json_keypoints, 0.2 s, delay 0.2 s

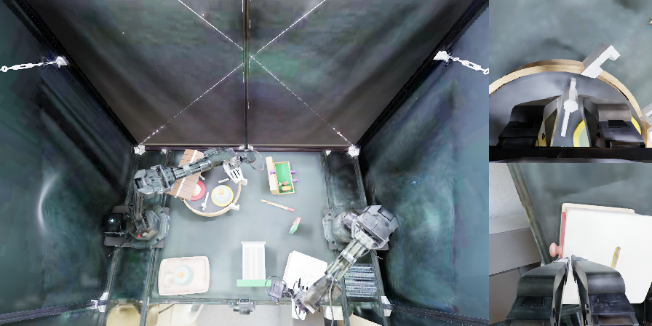R -260 -202 151, 12 -1 -99, 97 -23 12, 0. L 225 71 119, -1 0 -100, -88 -48 1, 18. Camera -221 -1 1245, 42 1 -91, 1 -100 0
{"right": {"points": [-273.7, -201.1, 270.3, -269.3, -200.2, 150.0, -250.0, -204.7, 152.3]}, "left": {"points": [226.1, 70.6, 239.1, 208.2, 61.5, 119.3, 241.5, 79.7, 119.0]}}

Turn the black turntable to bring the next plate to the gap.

{"right": {"points": [-199.5, -192.6, 288.7, -198.6, -186.7, 168.4, -178.8, -189.1, 170.1]}, "left": {"points": [266.9, 98.2, 243.1, 253.4, 84.2, 123.2, 279.4, 110.1, 122.9]}}
